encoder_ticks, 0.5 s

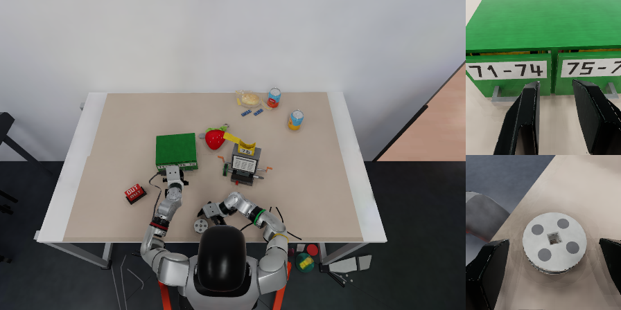R joints -60 -20 60 25 24 3 69, 209 94 25, -43 73 -54, 86 51 0, 75. L joints -31 40 -12 0 -53 33 30, 417 225 66, 91 16 -39, 17 -99 -1, 26. Camera -108 -15 1107, 51 1 -86, 5 -100 2
1370,1824,2734,2329,2317,2086,2832,75,1692,2499,1907,2049,1440,2420,2395,26

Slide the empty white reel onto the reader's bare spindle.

1386,1851,2747,2354,2303,2075,2809,74,1692,2499,1907,2049,1439,2420,2395,26
